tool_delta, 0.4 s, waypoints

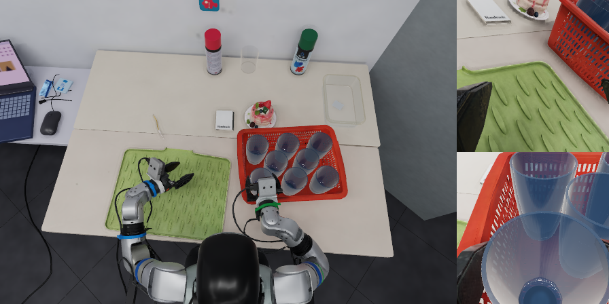R 110 895 292, -10 37 92, 99 0 11, 76. L -144 906 323, 74 28 61, 66 -42 -62, 82. Camera 1015, 0 92 39, 100 0 0

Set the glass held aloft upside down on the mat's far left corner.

R600524454535521526484 L551506524491517466500
